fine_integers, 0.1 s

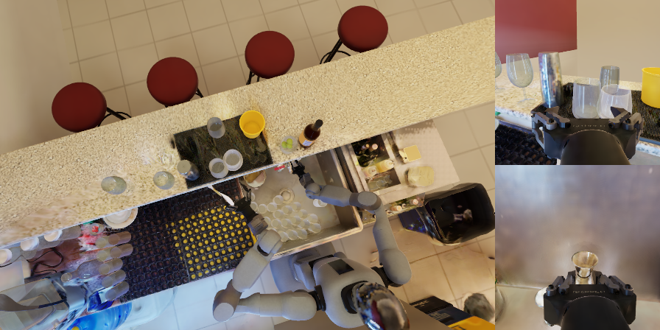R 705 -60 152, 86 10 -50, 12 -99 0, 31. L 578 383 728, 91 33 -24, 34 -94 -1, 99. Camera 449 338 1949, 17 -5 -98, -29 -96 0
70452,-5961,15165,-26664,-1519,-15356,3105,57829,38257,72814,-22832,-3924,-17779,9904

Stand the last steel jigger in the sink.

70428,-5833,13591,-26570,-1692,-15301,0,58359,38713,73576,-22812,-3841,-17902,9960
